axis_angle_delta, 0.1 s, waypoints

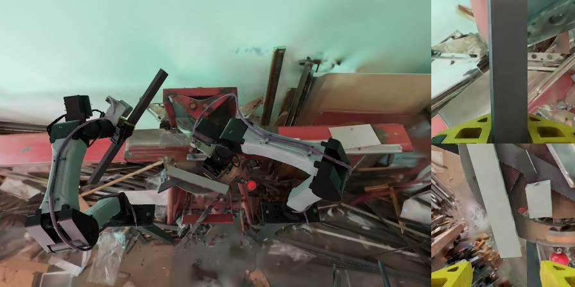R 128 -31 161, 1 25 -97, 82 -55 -13, 46. L 263 262 227, 55 -46 -70, -65 -76 -1, 16. Camera -183 -44 919, 47 1 -88, -2 -100 -2

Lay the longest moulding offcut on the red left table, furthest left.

right position: 1.6 1.9 -0.6; rotation: -0.09 -0.18 0.98 10.1; gripper: 4.1
left position: 1.7 2.8 -0.8; rotation: -0.47 -0.38 -0.80 5.5; gripper: 0.0
